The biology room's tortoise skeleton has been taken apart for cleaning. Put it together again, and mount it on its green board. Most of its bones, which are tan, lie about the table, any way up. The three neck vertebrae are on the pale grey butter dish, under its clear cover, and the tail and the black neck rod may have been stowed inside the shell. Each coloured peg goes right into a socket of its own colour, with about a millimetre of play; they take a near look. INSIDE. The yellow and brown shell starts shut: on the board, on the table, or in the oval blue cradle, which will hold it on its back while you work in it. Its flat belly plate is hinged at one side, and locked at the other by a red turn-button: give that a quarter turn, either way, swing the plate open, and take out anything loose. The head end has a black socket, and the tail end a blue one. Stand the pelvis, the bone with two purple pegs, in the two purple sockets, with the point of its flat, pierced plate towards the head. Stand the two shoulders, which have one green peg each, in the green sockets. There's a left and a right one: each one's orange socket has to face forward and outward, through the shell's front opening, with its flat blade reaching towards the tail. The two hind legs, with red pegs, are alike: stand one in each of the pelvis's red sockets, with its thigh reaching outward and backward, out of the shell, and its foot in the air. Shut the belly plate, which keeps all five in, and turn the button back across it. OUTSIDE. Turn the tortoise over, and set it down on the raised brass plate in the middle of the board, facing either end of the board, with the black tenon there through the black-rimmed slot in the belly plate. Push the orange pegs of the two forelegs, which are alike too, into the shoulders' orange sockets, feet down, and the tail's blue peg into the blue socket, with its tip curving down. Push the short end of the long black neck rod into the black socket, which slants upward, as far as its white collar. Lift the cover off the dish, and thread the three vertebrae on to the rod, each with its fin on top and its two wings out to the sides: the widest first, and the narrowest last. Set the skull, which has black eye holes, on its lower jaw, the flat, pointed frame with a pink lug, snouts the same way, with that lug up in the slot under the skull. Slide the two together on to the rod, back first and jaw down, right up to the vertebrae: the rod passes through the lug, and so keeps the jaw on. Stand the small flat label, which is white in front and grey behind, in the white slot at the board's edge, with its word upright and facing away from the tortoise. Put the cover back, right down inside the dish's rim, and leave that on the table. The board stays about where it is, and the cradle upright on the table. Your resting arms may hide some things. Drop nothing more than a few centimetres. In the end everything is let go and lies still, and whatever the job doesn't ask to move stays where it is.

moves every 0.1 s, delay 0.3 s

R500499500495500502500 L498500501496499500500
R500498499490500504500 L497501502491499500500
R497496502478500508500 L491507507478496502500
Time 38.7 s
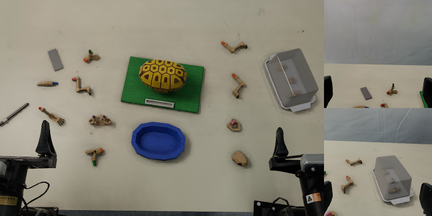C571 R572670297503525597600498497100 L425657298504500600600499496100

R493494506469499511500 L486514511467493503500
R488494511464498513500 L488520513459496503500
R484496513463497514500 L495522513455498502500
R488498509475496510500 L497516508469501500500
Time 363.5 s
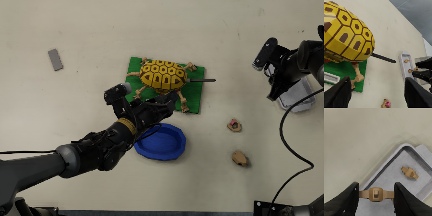C571 R571703341495598521554485583041 L502683318557545569563423498059

R438483495501478517500 L504502491501496492500
R449486497501483514500 L501503496500498497500
R464491502502490509500 L499503499
R474494506502494506500 L500504499
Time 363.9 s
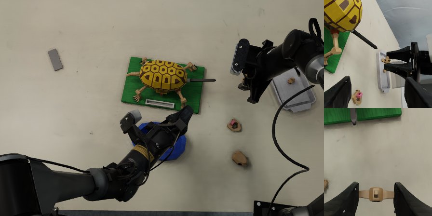C571 R547698337468594510528499596041 L510683310559530575542409503059

R485496508503498503500 L500504499
R492495509503500502500 L500504499
R496495509503501501500 L500504499
R497495509503501501500 L500503499
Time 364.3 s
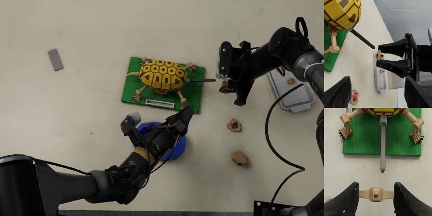C571 R535697335458591504516503599041 L510683310559528575540408503059

R498495509503501500500 L500502499
R498495509503501500500
R498496508
R499498506
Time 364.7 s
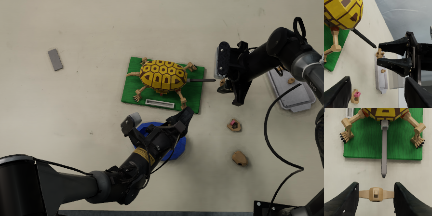C571 R534697334457590504515503599041 L510684310559529575540409504059

R500499504
R500500502
hold
hold
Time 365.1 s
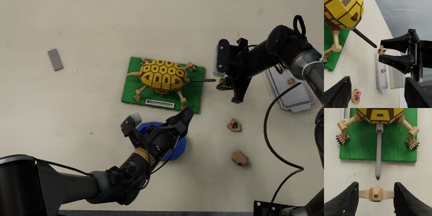C571 R534696336457590506515500599041 L510684309559529575541409504059

hold
R497501500
R494502500499500501500
R495502500
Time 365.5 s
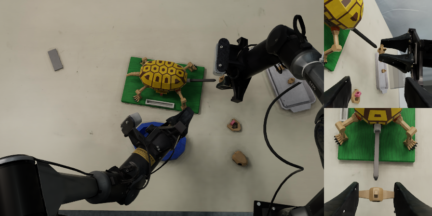C571 R534696337457590507516500599041 L510684309559529575541409503059

R497501500
R498499501
R498499501
R498500501
R498501500
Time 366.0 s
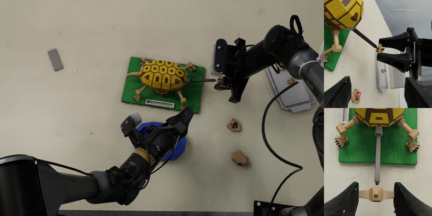C571 R532696337457590506516501599041 L510684309559529575541409503059

R497501500
R496501501
R495501501
R494501501
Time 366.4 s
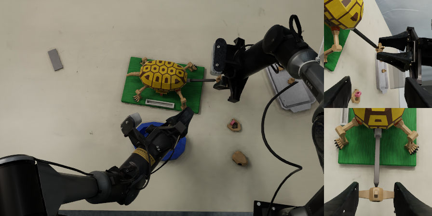C571 R532696337457590506516501599041 L510684309559529575541409503059

R496501501
R498500501
hold
hold
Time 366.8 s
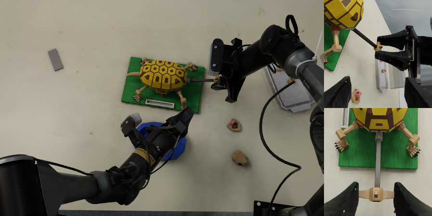C571 R530697337456590505516502599041 L510684309559529575541409503059

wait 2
R498500500500500499500
R495501501
R492502501500501498500
R491503501
R489505502
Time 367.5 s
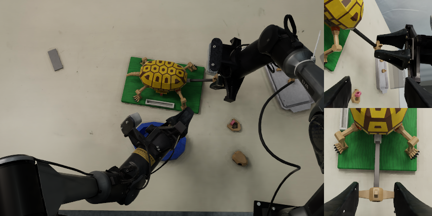C571 R529697337456590506516502599041 L510684309559529575541409503059

R487506503
R485507503
R484507503
R484507503
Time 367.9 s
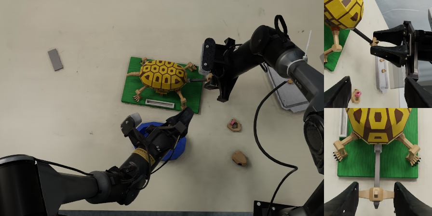C571 R526697338457590506517502599041 L510684309559529575541409503059

R483507504
R486506503
R488505503
R491503502
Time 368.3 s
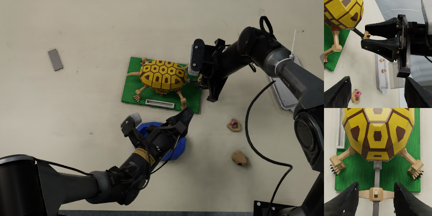C571 R520700339458590505517502599041 L510684309559529575541409503059

R493503502
R496501502
hold
hold
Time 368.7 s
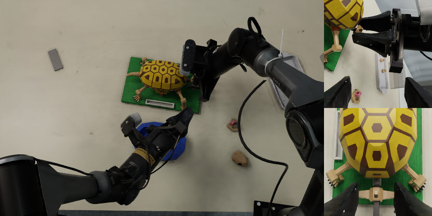C571 R515702339458590505517502598041 L510684309559529575541409503059

hold
hold
R500500500501500499514
R500500500501500500511
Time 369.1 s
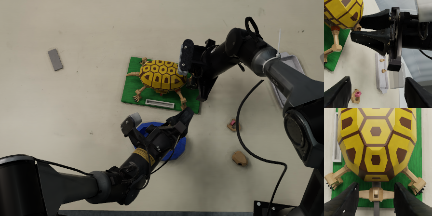C571 R515702340458591506517502598041 L510684309559529575541409503059

R500500500500500500507
hold
hold
hold
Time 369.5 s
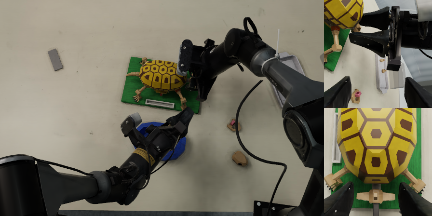C571 R514702340458591506517501599052 L510684309559529575541409503059

R505491499
R509482498
R512476498
R513473498500501501500
R510480499
R506488499
R503494499
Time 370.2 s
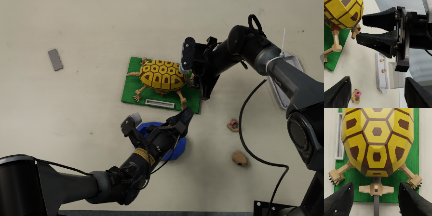C571 R516698339458591506516501599052 L510684309559529575541409503059

R502495500
R502495500
R502496500
R501498500
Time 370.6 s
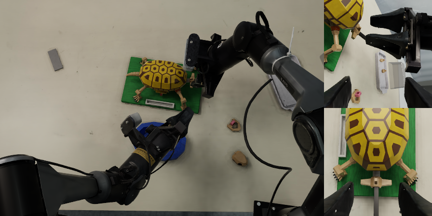C571 R518695339458591506517501599052 L510684309559529575541409503059

hold
hold
hold
R508499500500502499500 L497500506500501503500
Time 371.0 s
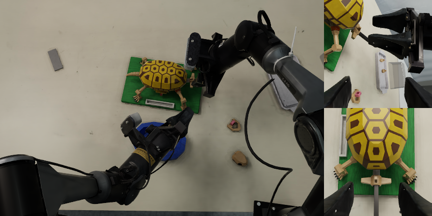C571 R518694339458590506517501598052 L510684309559529575541409503059

R515499500501505497500 L494499512500502507500
R535498499503512493500 L482497524500506517500
R551500497504517489500 L473492534500509525500
R566502500507523487500 L458488538502513533500
R574503503509526485500 L447485536503515537500
R577506510511527485500 L436486528498510531500
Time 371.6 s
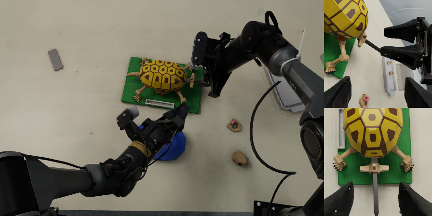C571 R524692339462592510524499597052 L506685314557536574551414503059

R578508515513527485500 L430487521492503523500
R576510523515526486500 L426487511486495514500
R574510528517525487500 L423485505483489509500
R572508532520523490500 L424485495487495513500
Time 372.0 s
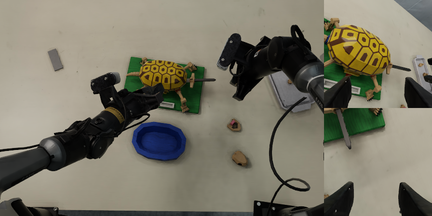C571 R548693340483595526549485586052 L488681325549556567577436497059

R571508534522522493500 L427485487490503518500
R566514531524517502500 L428486479493508524500
R561518528526513509500 L427487475493510527500
R547518519526508515500 L427488469492509528500
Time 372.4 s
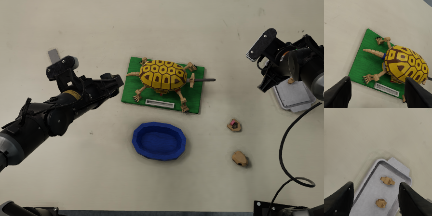C571 R573694349507588546567461563052 L463678327534572560585450513059

R534516511525505520500 L428488464490508527500
R505517496517498529500 L437488463490506523500
R485520485511494535500 L445489464490504520500
R470520476503492538500 L462491472492503514500
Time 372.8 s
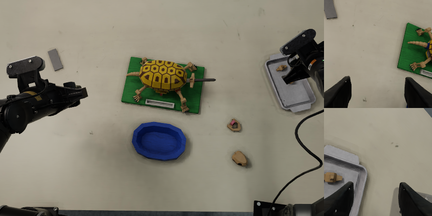C571 R595699357512573567580452537052 L440675319517584551597476507059

R463520470498490536500 L473492479494501510500
R468515474496492528500 L485493488497500505500
R474511479496494521500 L492493494
R482508488497496513500 L495493497
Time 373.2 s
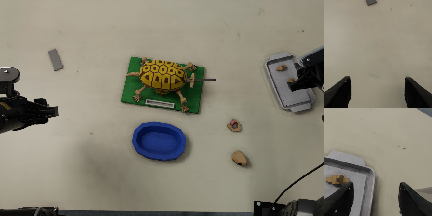C571 R594703353487564576591477535052 L424673309502591541600496504059

R488506493498498508500 L497494498
R491505495498498505500 L497494499
R493505496499499503500 L497494499
R493505497499499503500 L497495499
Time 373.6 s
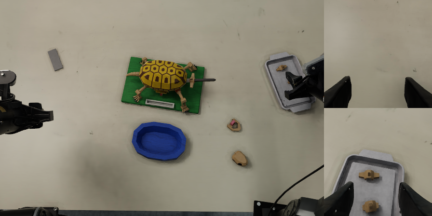C571 R588705348471562573592496540052 L422673307500592539600499503059

R494505497499499503500 L498497499
R494504498
R496503498
R497501499
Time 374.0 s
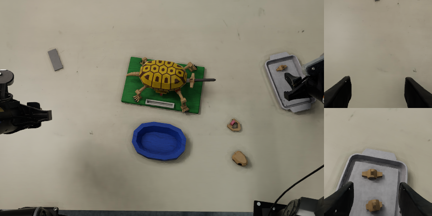C571 R587705347470562572592498540052 L421671307500592540600499504059

hold
hold
hold
R497505505
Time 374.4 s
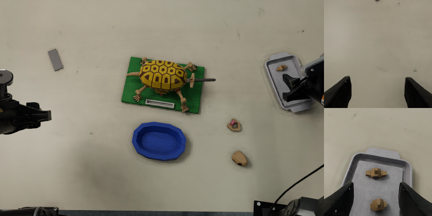C571 R586706347469562572591500540052 L421671307500592540600499504059

R495510511
R492515518
R493516525
R495514525502500498500
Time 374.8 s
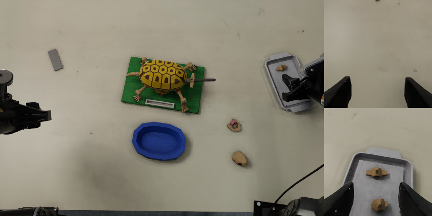C571 R586706347468562572592500540052 L421671307500592540600499504059

R498512522502500497500
R501507515502501497500
R504503509501501497500
R505500506
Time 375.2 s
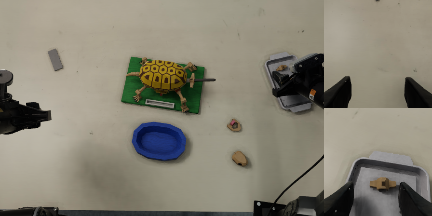C571 R581713353466562571591503541052 L421671307500592540600499504059

R505499505
R504499504501500498472
R504499504501500498472
R503499503501500498484
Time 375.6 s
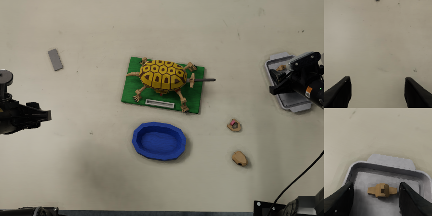C571 R581714355467562571591502541052 L421671307500592540600499504059

R503499502500500499493
R502500501500500499493
R500499500500500500493
R500500499
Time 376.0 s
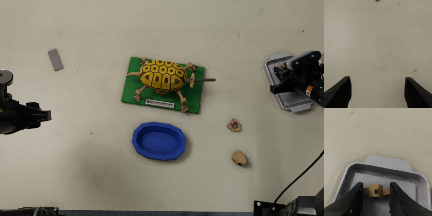C571 R581714355468562572591500541031 L421671307500592540600499504059

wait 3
R500492500 L502502506502504502500
R500484500 L504503512503508504500
R509476506503502493490 L511507527507519509500
R519470514506504487490 L519513540510529513500
